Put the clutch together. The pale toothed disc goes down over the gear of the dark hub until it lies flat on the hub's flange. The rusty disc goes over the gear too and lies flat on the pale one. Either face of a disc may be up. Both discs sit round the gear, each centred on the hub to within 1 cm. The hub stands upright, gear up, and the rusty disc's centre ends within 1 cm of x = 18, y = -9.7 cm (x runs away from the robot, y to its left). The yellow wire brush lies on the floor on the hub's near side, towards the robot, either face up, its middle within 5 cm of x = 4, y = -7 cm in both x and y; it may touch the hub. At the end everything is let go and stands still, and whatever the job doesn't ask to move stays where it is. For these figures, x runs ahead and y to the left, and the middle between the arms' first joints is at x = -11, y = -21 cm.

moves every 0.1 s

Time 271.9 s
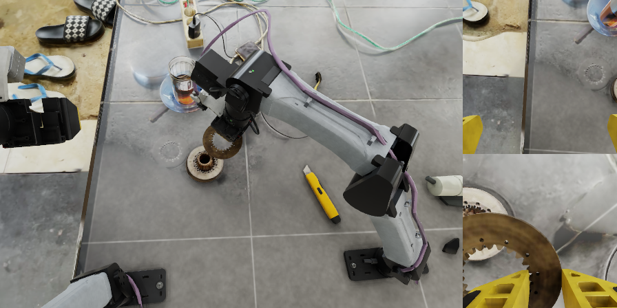C568 R507643326491598519557489582023 L429593305496588548599498511094

R463496488509496505500
R470496494508498505500
R479502500507499503500
R485504505506500502500
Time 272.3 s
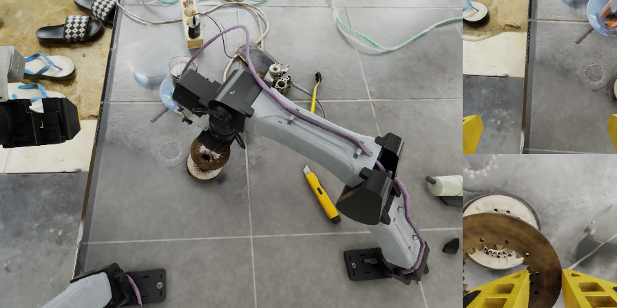C568 R501645321490597521553487584023 L429593305496588548599498511094

R488506507505499501500
R489508505504499500500
R489507503503499500500
R489504503503498501500
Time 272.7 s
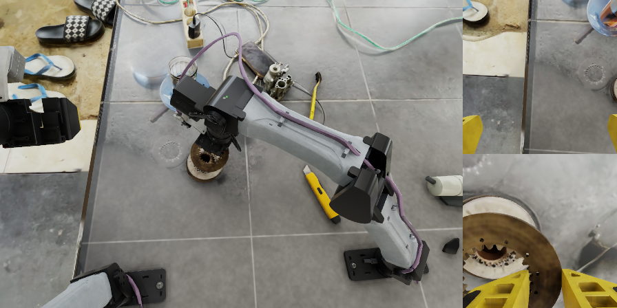C568 R500651321493598521553486584023 L429593305496588548599498511094

R488499503504498502500
R488496504504498502500
R488497504504498502500
R488496504504498502500
